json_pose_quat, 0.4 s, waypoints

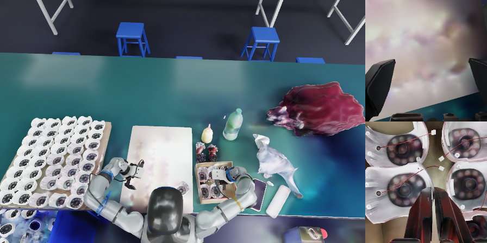R 249 -230 56, 1 49 -87, 100 -2 0, 3. L 237 177 99, -15 -44 -89, -97 24 4, 81. Camera -148 -29 1180, 57 -1 -82, 1 -100 2
{"right": {"position": [0.249, -0.230, 0.056], "rotation": [0.175, -0.691, -0.678, -0.179], "gripper": 0.003}, "left": {"position": [0.237, 0.177, 0.099], "rotation": [0.201, 0.602, -0.762, 0.130], "gripper": 0.081}}

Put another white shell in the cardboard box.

{"right": {"position": [0.248, -0.230, 0.047], "rotation": [0.175, -0.692, -0.678, -0.178], "gripper": 0.000}, "left": {"gripper": 0.082}}
